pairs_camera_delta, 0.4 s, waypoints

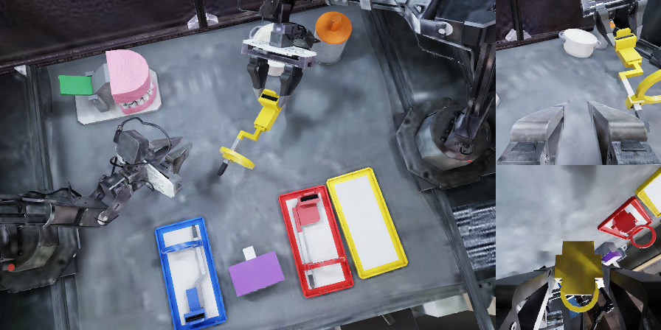R 48 -137 820, -8 89 45, 79 33 -51, 44. L -135 -44 825, 61 -59 53, 79 49 -36, 21. Camera 887, -1 -24 -97

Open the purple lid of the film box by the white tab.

R: position x=+104 y=+76 z=-28 rotation rx=+0.9 ry=-17.7 rz=-20.8 grip=-44 | L: position x=+62 y=+54 z=+2 rotation rx=-9.3 ry=-10.6 rz=+25.6 grip=+17
